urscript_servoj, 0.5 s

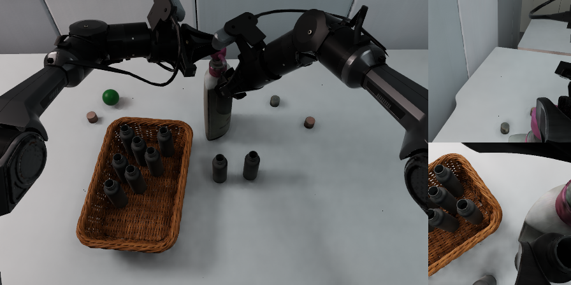R joints 22 120 -103 31 51 -40, 458 -15 201, 29 58 -76, 75 -63 -19, 30. L joints -13 128 -107 90 -58 -76, 502 8 265, 33 -90 -27, -94 -34 1, 9. Camera 3 2 696, 55 1 -84, 0 -100 -1
servoj([0.3888, 2.1002, -1.7977, 0.5450, 0.8828, -0.6950]) # right
rq_move(178) # right
servoj([-0.2318, 2.2303, -1.8614, 1.5728, -1.0082, -1.3344]) # left
rq_move(233) # left

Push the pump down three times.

rq_move(204) # right
servoj([-0.2324, 2.2835, -1.8177, 1.5782, -0.9930, -1.2955]) # left
